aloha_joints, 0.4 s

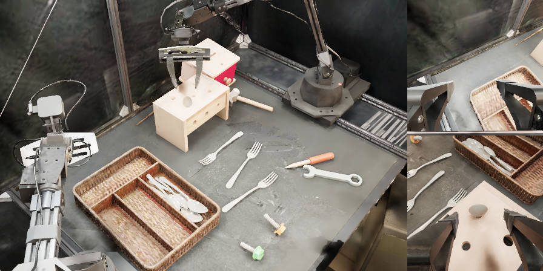R joints -54 23 0 58 87 -114, 233 -74 181, -63 60 -50, 69 72 0, 49. L joints 53 -52 56 10 36 -9, 229 330 220, 66 -38 -65, -50 -87 0, 60. Camera -464 611 917, 49 -53 -69, -74 -67 0
[0.931, -0.908, 0.978, 0.171, 0.628, -0.163, 1.00, -0.945, 0.398, -0.008, 1.019, 1.522, -1.986, 0.82]

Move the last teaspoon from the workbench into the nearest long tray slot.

[0.931, -0.908, 0.978, 0.171, 0.628, -0.163, 1.00, -0.894, 0.436, 0.048, 1.039, 1.441, -2.046, 0.83]
